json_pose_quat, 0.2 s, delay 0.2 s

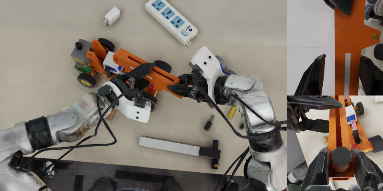R 335 -37 215, 19 81 -56, 86 -41 -30, 26. L 355 24 211, 73 -63 -27, -31 4 -95, 40. Camera 60 -6 935, 32 5 -95, 15 -99 0
{"right": {"position": [0.335, -0.037, 0.215], "rotation": [0.353, -0.780, -0.413, -0.309], "gripper": 0.026}, "left": {"position": [0.355, 0.024, 0.211], "rotation": [0.206, -0.392, 0.692, -0.570], "gripper": 0.040}}

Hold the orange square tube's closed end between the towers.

{"right": {"position": [0.335, -0.037, 0.217], "rotation": [0.356, -0.778, -0.413, -0.312], "gripper": 0.011}, "left": {"position": [0.332, 0.046, 0.215], "rotation": [0.210, -0.404, 0.683, -0.572], "gripper": 0.041}}
